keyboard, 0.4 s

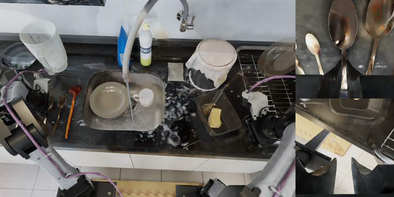R 344 632 197, -21 91 36, 89 2 46, 25. L -460 823 366, 0 98 22, 100 1 -5, 7. Camera 849, 1 88 48, 100 -1 0

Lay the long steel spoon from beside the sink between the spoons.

L> s1 z18
